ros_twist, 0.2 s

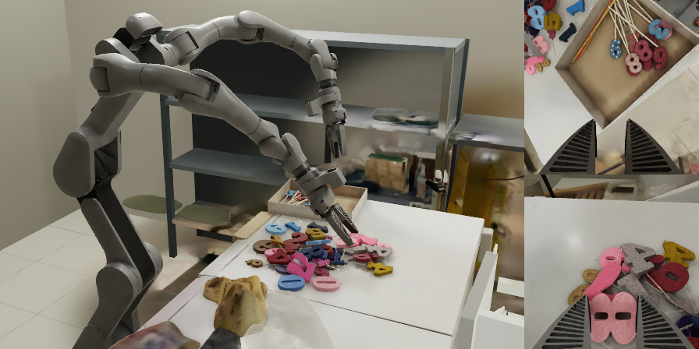R 713 -34 34, 64 2 -77, 1 -100 -1, 67. L 582 358 163, 29 -30 -91, -64 65 -42, 43. Camera 1018 -1670 832, -32 88 -34, 94 34 0

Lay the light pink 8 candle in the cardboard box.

right_twist: {linear: {x: 0.008, y: 0.000, z: 0.037}, angular: {x: 0.02, y: -0.04, z: -0.04}}
right_gripper: {position: 0.063}
left_twist: {linear: {x: 0.000, y: 0.000, z: 0.000}, angular: {x: 0.00, y: 0.00, z: 0.00}}
left_gripper: {position: 0.045}
